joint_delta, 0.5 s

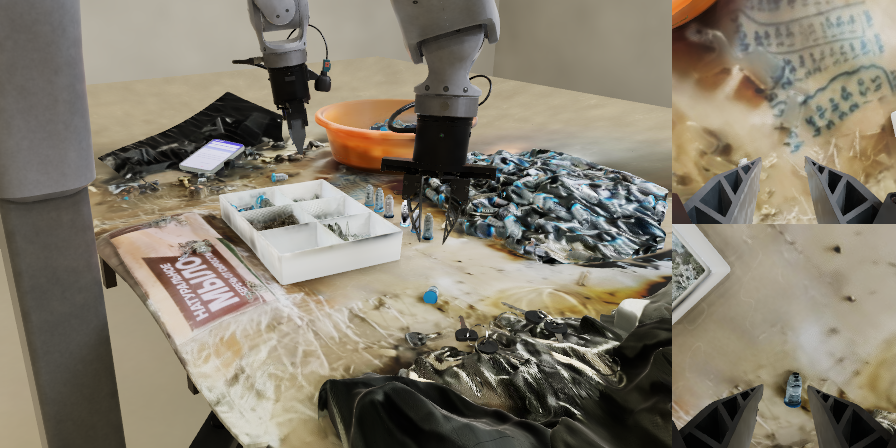R joints 5 -49 -43 -81 81 59 18, 405 -271 72, -12 -10 -99, 70 -72 -2, 28. L joints -20 -84 82 -81 -151 24 -6, 463 177 74, 10 -5 -99, -38 -92 0, 28. Camera -125 -849 396, 51 77 -37, 83 -55 0

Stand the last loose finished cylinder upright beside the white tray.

R538293249627674494582501 L571513519634384674528501
